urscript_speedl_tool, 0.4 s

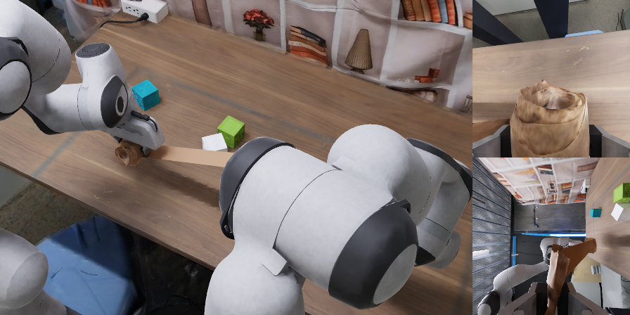R 137 816 578, -86 -9 50, -8 100 4, 8. L -243 993 798, 15 99 -8, -85 17 49, 59. Camera 1110, 0 79 61, 100 0 0

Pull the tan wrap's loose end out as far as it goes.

speedl(in_tool([0.006, 0.009, -0.012, -0.01, -0.01, 0.00]), a=5) # right
rq_move(255) # right
speedl(in_tool([0.002, 0.007, 0.003, -0.02, 0.02, -0.01]), a=5) # left
rq_move(84) # left
